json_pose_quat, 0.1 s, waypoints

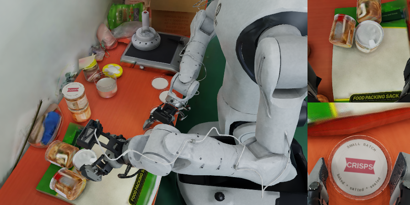R 308 128 16, 45 69 -57, 87 -49 11, 89. L 454 352 233, 79 -20 -58, -24 -97 0, 120. Camera 250 700 892, 7 -65 -76, -99 -10 0
{"right": {"position": [0.308, 0.128, 0.016], "rotation": [0.193, -0.751, -0.469, -0.423], "gripper": 0.089}, "left": {"position": [0.454, 0.352, 0.233], "rotation": [0.056, 0.882, -0.109, 0.455], "gripper": 0.120}}

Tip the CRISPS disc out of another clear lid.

{"right": {"rotation": [0.193, -0.751, -0.469, -0.422], "gripper": 0.077}}
